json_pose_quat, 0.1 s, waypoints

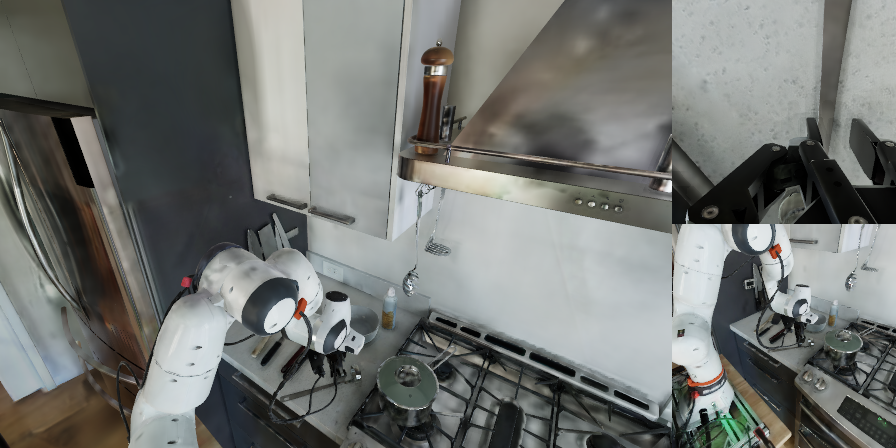R 507 23 29, -3 0 -100, 47 88 -1, 30. Camera -64 -490 988, 67 60 -44, 66 -75 0
{"arm": {"position": [0.507, 0.023, 0.029], "rotation": [0.015, -0.245, -0.969, 0.003], "gripper": 0.030}}

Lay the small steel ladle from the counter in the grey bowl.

{"arm": {"position": [0.506, 0.021, 0.014], "rotation": [0.005, -0.245, -0.970, 0.002]}}
